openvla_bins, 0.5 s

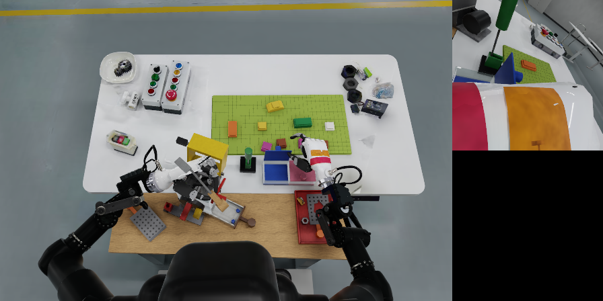R 211 -14 1183, -86 -23 46, 16 -97 -18, 44, tips -72 106 182, -80 177 201, -69 120 145, -87 120 134, -108 124 127. L -33 108 879, 61 62 -50, 69 -72 -7, 16, tips -1 144 169, 5 186 182, 17 144 132, 32 153 122, 53 161 116. Camera 1207, -2 -41 -91

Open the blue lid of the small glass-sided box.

134 134 119 128 128 128 137 128 128 128 128 128 128 128 128 128 128 128 128 128 128 128 128 128 128 128 128 128 2 128 128 128 128 128 128 128 128 128 128 128 128 128 128 128
